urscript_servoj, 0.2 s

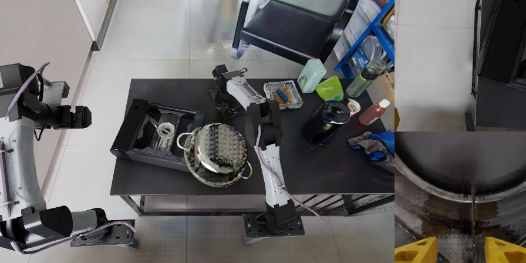R joints 16 143 124 -62 9 42, 508 -183 30, 19 -11 -98, -45 -89 1, 33. L joints 14 77 97 -83 7 11, 275 348 314, 46 0 -89, 2 -100 1, 94. Camera -124 -13 889, 51 -3 -86, -5 -100 1
servoj([0.2740, 2.4971, 2.1657, -1.0798, 0.1622, 0.7286]) # right
rq_move(165) # right
servoj([0.2393, 1.3467, 1.6890, -1.4510, 0.1168, 0.1978]) # left
rq_move(0) # left

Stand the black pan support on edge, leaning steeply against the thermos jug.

servoj([0.2611, 2.5085, 2.1517, -1.0615, 0.1549, 0.7255]) # right
rq_move(162) # right
